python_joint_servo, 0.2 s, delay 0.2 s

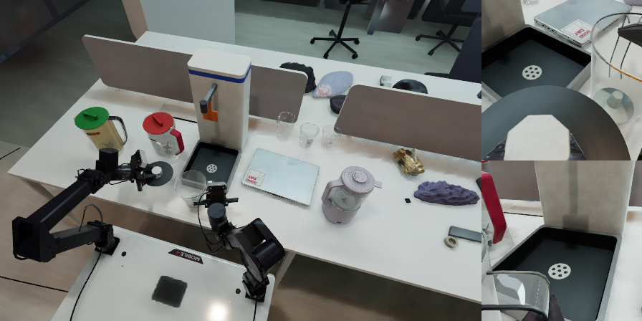R joints 51 86 22 59 28 7, 298 -49 146, 90 42 -12, 40 -91 -11, 8. L joints 1 54 37 -19 46 31, 275 183 187, 55 -71 -43, -79 -61 -1, 38. Camera -210 -290 1056, 58 15 -80, 27 -96 1
right.servo_j([0.894, 1.506, 0.376, 1.036, 0.482, 0.123])
right.gripper.move(0.008)
left.servo_j([0.012, 0.949, 0.640, -0.331, 0.810, 0.539])
left.gripper.move(0.038)

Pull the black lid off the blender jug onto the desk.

right.gripper.move(0.000)
left.servo_j([0.021, 1.029, 0.476, -0.118, 0.869, 0.594])
left.gripper.move(0.000)
